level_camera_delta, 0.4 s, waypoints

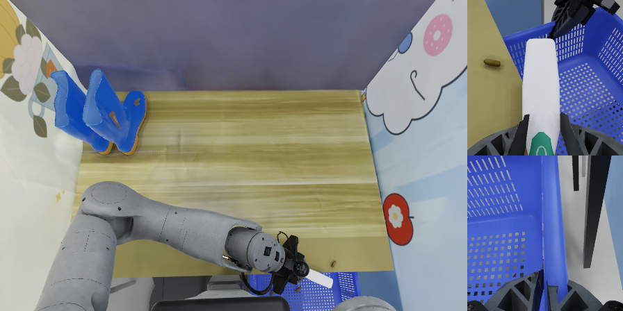R 400 927 -162, -15 73 67, 98 19 1, 2. L 220 811 -65, 66 71 -26, -36 -1 -93, 26. Camera 856, 2 94 33, 100 -2 0

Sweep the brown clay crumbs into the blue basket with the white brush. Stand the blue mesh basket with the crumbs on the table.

R500500500500500500498 L501484513501500499474
